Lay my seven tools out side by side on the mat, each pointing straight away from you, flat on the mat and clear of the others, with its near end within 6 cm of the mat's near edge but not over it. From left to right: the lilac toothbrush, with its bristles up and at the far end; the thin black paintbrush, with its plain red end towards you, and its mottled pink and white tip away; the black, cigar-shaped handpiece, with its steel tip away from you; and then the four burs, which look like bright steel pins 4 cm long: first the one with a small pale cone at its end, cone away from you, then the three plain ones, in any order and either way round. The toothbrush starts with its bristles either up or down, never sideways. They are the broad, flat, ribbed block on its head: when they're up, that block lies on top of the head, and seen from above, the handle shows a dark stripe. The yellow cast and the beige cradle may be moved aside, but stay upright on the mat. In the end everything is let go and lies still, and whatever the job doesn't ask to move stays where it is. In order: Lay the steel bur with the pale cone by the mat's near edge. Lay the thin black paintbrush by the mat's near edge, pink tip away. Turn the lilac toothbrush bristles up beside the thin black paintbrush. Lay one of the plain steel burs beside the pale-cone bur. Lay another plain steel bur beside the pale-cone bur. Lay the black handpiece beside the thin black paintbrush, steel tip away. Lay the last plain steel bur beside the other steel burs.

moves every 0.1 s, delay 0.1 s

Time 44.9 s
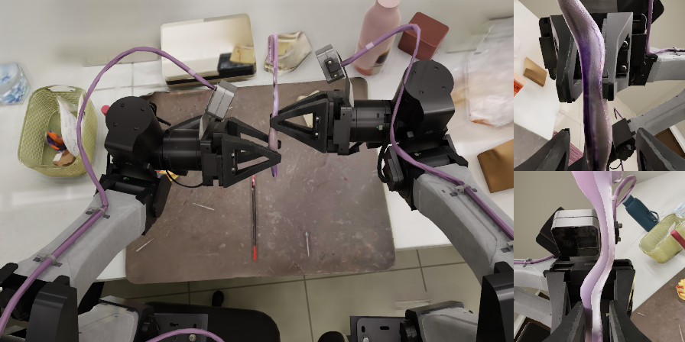C570 R503646322400501504503574567016 L506652313600500497498428431044

R499502496503499500490 L503504501
R499501497504499501490 L503504501
R499501497504499501490 L503504500
R499501497504499501490 L502504500
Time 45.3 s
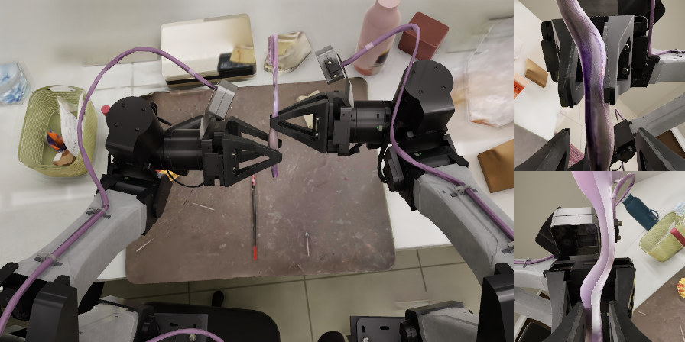C570 R503646321400501504503575566016 L506652313600500498499428431044

R499502497504499500490 L502504500
R499502497503499500490 L502504500
R499502497503499500490 L502504500
R499501497504499501490 L503504500
